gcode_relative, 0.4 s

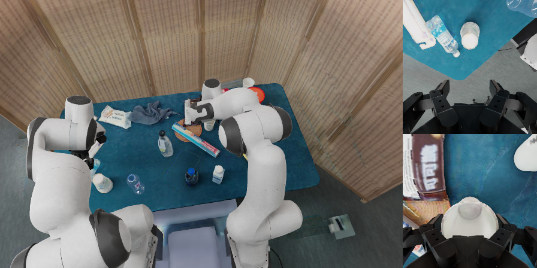R 585 -113 52, 0 1 -100, 9 -100 -1, 85. L 264 436 278, -30 31 -90, -71 -70 -1, 70. Camera -142 -26 1190, 50 -3 -87, -5 -100 1

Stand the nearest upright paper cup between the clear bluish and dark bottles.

T1 G91 G1 X-0.4 Y-0.3 Z0.3 A-0.1 B0.1 C-0.3 S66.0
T2 G91 G1 X0.0 Y0.0 Z0.0 A0.0 B0.0 C0.0 S69.8
